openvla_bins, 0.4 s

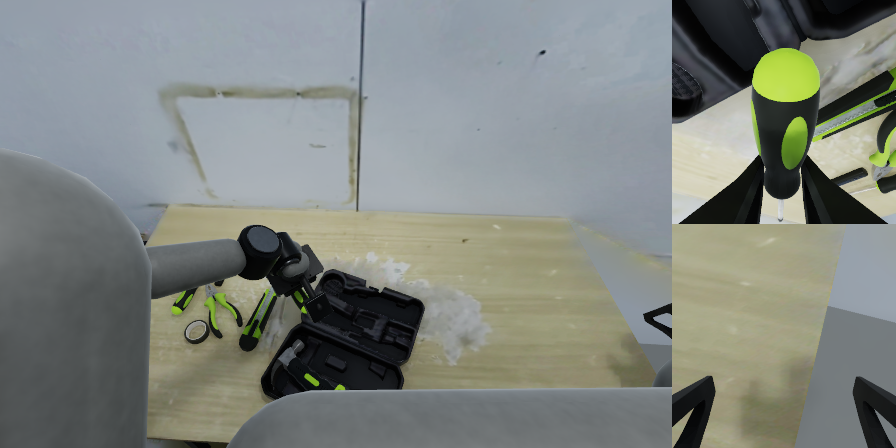R 605 161 594, -8 16 98, 98 -14 10, 89. L -93 129 709, -14 50 86, -82 42 -38, 24. Base. Camera 699, -2 -69 -72

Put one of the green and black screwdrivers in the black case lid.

128 128 128 128 128 128 252 168 144 113 126 103 100 0 128 128 128
